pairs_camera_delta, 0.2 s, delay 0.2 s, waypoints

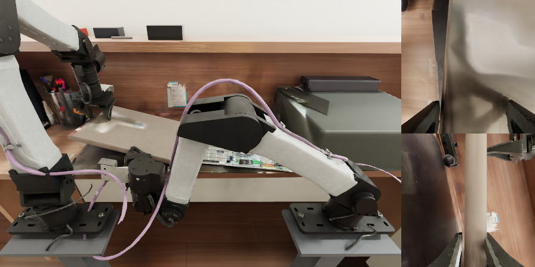R -203 58 562, -42 -54 73, 22 -84 -49, 17. L -354 -61 649, -14 69 71, 99 10 10, 56. Camera 417, 0 -84 -54

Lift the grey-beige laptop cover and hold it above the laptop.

R: position x=+0 y=+0 z=+0 rotation rx=+0.0 ry=+0.4 rz=-0.2 grip=-17 | L: position x=+2 y=-2 z=+6 rotation rx=+0.8 ry=+1.2 rz=-1.9
